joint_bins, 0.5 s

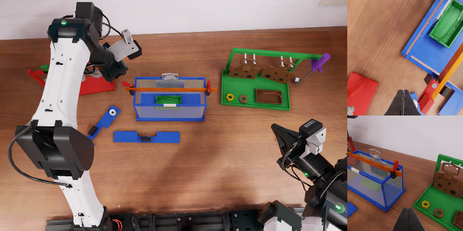R joints -38 34 29 -25 -65 -27, 233 -237 250, 85 49 -21, 50 -87 0, 0. L joints -5 124 125 -79 15 53, 455 176 188, 18 -29 -94, -85 -53 0, 0. Camera 72 27 797, 35 -1 -94, -4 -100 0

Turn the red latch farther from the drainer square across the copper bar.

128 128 128 127 128 127 0 127 117 91 154 129 128 0
